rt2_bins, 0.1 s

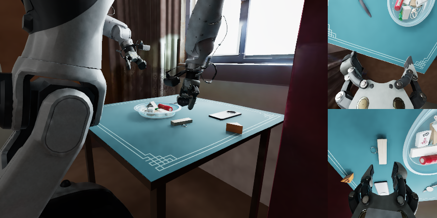R 357 -127 73, -20 5 -98, 21 98 0, 53. L 399 325 202, 15 -45 -88, -95 -32 0, 120. Camera -192 -656 259, 61 75 -25, 78 -63 0

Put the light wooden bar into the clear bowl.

0 128 128 126 127 127 132 141 128 128 128 128 128 128 0
